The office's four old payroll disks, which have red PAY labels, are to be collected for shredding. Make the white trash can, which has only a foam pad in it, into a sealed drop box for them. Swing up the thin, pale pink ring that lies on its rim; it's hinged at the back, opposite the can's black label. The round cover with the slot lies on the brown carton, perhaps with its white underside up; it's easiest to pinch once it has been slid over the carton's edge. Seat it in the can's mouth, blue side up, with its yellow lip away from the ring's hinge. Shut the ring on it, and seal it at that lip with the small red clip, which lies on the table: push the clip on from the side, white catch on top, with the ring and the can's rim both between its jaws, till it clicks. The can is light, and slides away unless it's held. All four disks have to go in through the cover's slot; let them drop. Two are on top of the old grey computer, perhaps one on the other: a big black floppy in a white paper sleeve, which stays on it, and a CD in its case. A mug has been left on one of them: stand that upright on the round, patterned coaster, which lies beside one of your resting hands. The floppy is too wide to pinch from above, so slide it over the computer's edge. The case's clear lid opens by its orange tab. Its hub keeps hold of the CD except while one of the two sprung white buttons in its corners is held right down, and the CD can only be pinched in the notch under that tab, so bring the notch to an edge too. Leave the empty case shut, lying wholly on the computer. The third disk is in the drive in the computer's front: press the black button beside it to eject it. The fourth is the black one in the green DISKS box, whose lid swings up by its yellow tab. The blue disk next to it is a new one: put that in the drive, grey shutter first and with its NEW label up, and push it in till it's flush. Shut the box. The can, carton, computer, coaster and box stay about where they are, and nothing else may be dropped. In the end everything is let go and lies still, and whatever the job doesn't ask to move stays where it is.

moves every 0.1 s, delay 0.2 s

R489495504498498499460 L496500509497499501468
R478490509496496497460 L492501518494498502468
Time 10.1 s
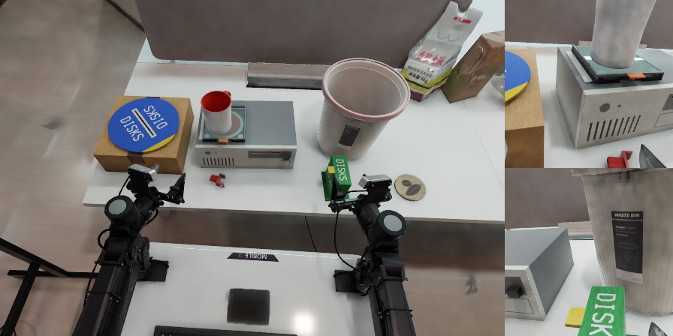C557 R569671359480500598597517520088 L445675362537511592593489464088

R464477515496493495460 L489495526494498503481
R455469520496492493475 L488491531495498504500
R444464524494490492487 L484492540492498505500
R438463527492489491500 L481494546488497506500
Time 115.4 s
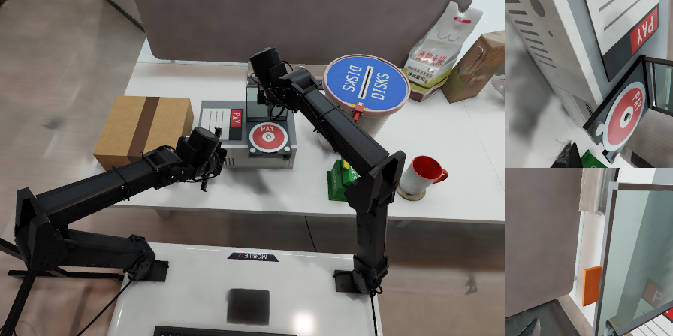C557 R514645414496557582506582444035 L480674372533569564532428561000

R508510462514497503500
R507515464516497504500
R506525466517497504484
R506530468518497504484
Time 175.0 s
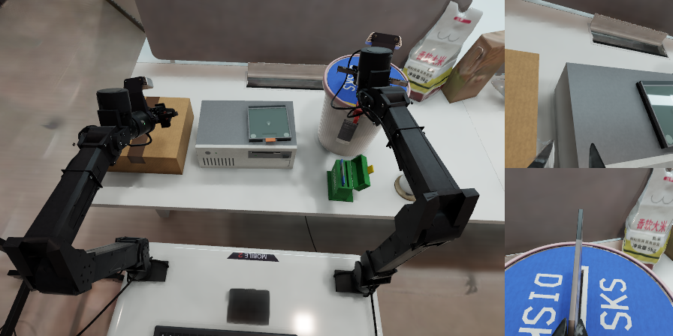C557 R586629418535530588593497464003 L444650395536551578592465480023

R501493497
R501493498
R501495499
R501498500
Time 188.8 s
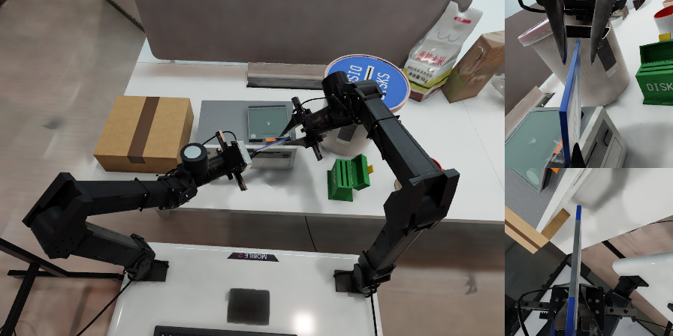C557 R521662373429570506541549423019 L509662369585513551539550422003

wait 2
R508494500
R516487499
R526484494503500497500
R532487489506499495500
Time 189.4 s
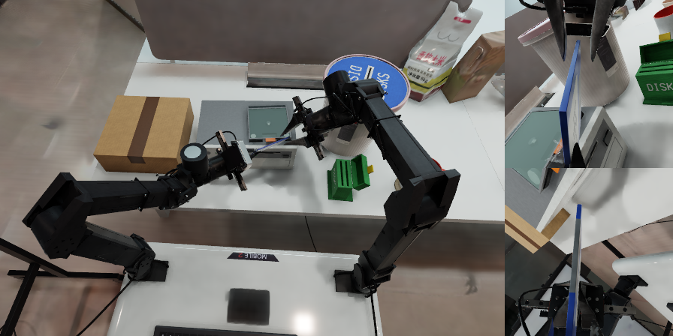C557 R523661373429570506541549423019 L509662369585513551539550422003

R545494479515500490500 L500500499492495494497
R555501474523500485500 L500501498484490489497
R557510479528500481507 L498501498478485482497
R555518489529500481507 L496500500475481479497
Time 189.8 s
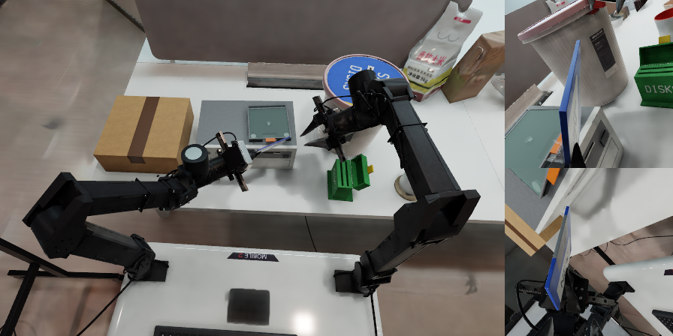C557 R537656367434573516544555429019 L509663368584513553543544421003

R552526500530500480500 L496499500475480476497
R550529506531500479500 L496499500475480474497
R550530510532500479500 L496500500477480472497
R550529511533500479500 L496501500478480471497
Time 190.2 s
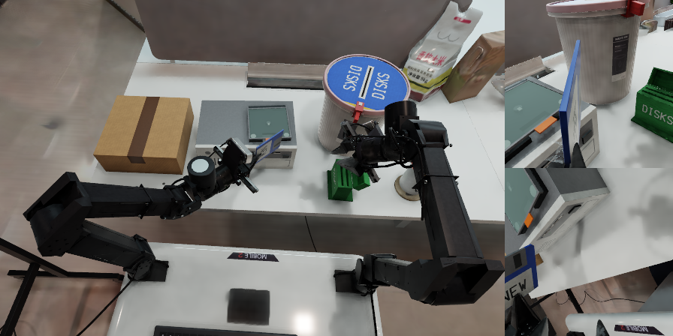C557 R558663362452576543558564450025 L508663368574513566566507425003

R550528512533499479500 L495501499479480470497
R549526511533499479500 L495500499480480469497
R544521510530498480500 L495500500482480468497
R538516509527498482500 L496499500484481467497
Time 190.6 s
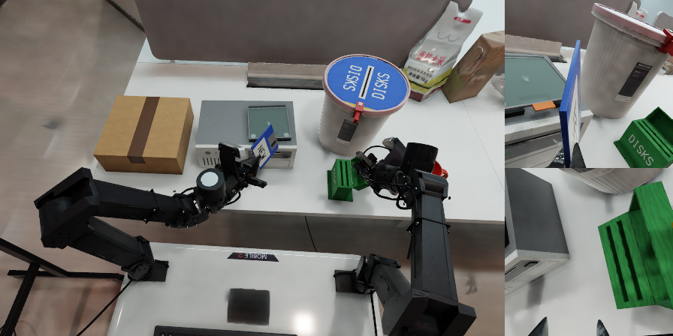C557 R578676364471564571573563473025 L506665367560511580577464447003

R528509508521498486500 L496499499486481466497
R521505506516498489500 L496499499488481465497
R511499505510498493500 L495500498489481465497
R504498503505499496500 L495500498491481465497
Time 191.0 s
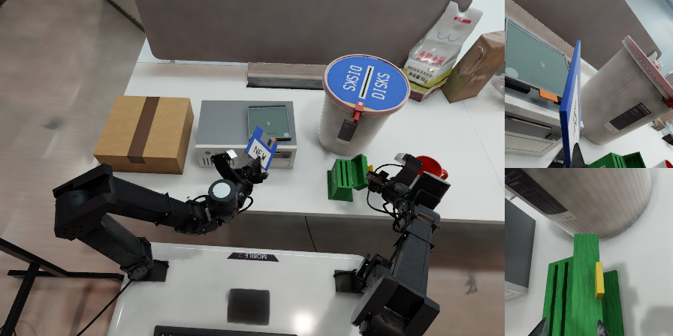C557 R591682366482546587584553489025 L505666367543508590564427476003

R501497502 L495500498493482464497
R502499501 L495501498494482464497
R502499501 L496501498496485468497
R501499502 L496501498498487474497
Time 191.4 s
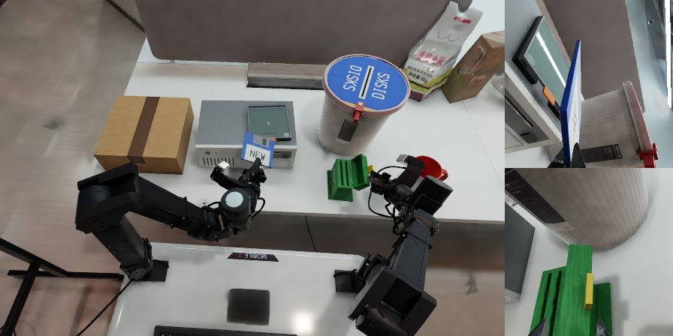C557 R593682367482542589586550493025 L503667365524505597530405498003

L497501499499492485497
L498500499500497493497
hold
hold
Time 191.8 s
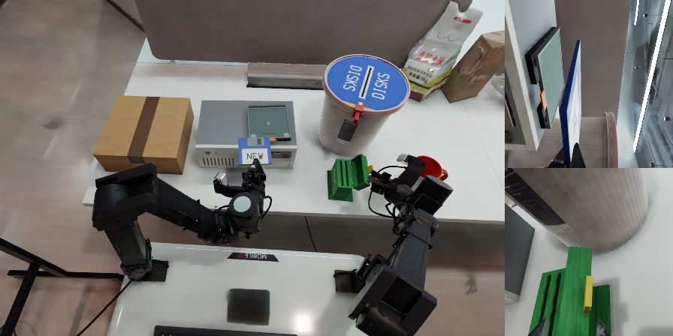C557 R593682367483541589586550494025 L502668364511503599502400503003

hold
L500502500
hold
hold
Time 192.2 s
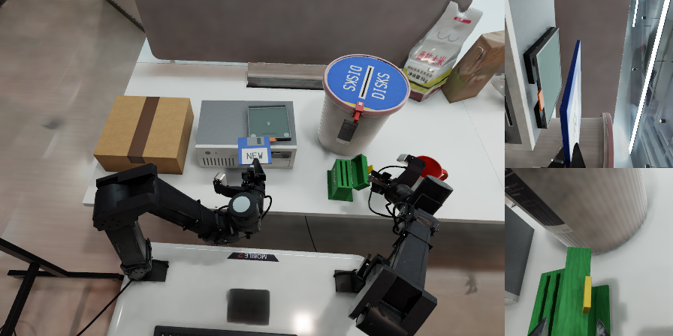C557 R593682367483541589587550494025 L502668364511503599500400503003

hold
hold
hold
hold
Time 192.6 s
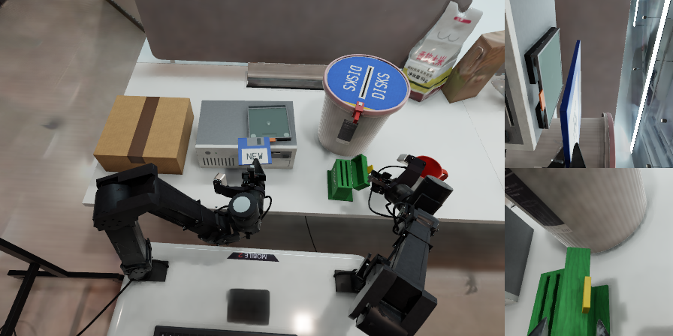C557 R593682367483541589586550493025 L502668364511503599501400503003

R499507506
R498513512500500501500
R497517516500501502500
R498516518
R494504512501502490491
R490492507501501478491
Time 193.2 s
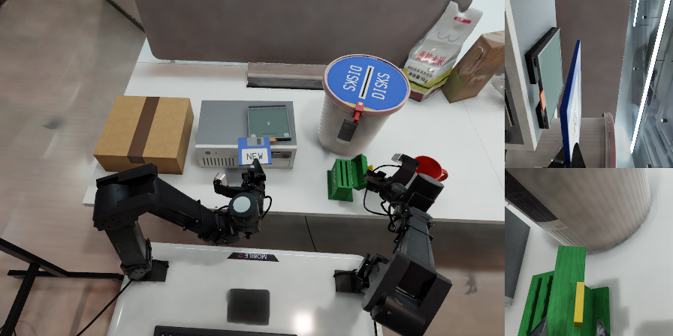C557 R592688371482542589585551493025 L502668364511503599501400503003

R487489502499501468494
R488493500497502464500
R488495499496502462500
R489497499496502461500
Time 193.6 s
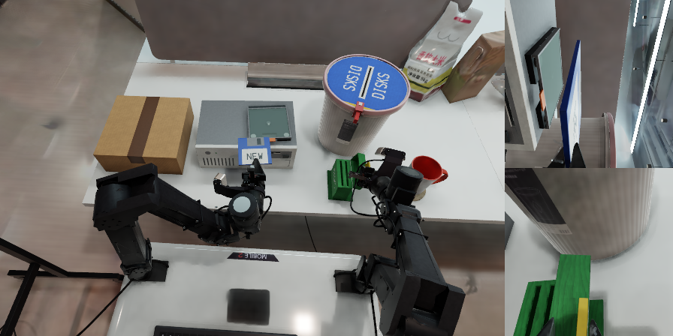C557 R587685375495545589597524493017 L502668364511503599501400503003

R489499499496500461500
R489500499495499461500
R489501500494497461500
R488503500493495461500
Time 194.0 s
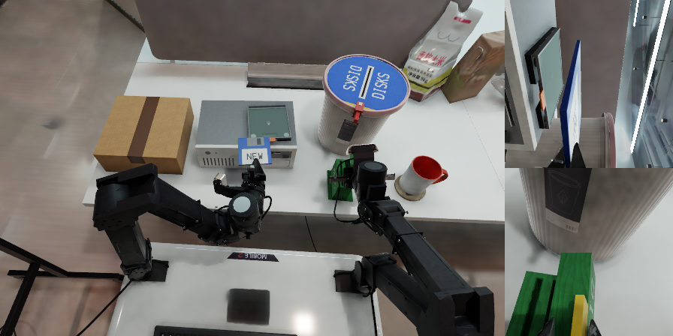C557 R580683375516547587597476495017 L502668364511503599501400503003

R488505500491494462500
R489506500489493462500
R490508501488494463500
R491511500487496463500
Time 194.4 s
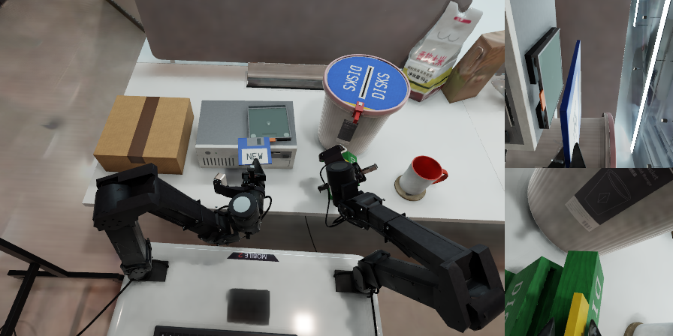C557 R573686376530546584574434509017 L502668364511503599501400503003

R495511499488498468500
R498509499490499473500
R500508499492500478500
R501508498493500481500
